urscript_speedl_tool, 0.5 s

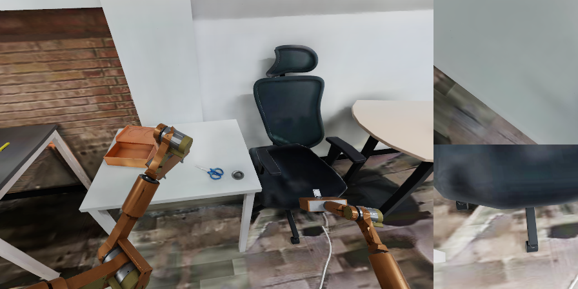R 429 787 522, 0 74 67, 100 -1 1, 84. L -189 554 521, -11 92 38, 67 -22 71, 84. Base. Camera 714, -1 64 77, 100 2 0

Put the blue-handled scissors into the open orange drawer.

speedl(in_tool([0.000, 0.000, 0.000, 0.00, 0.00, 0.00]), a=5) # right
rq_move(1) # right
speedl(in_tool([0.000, 0.000, 0.000, 0.00, 0.00, 0.00]), a=5) # left
rq_move(3) # left
set_base([0.048, -0.002, -0.087])
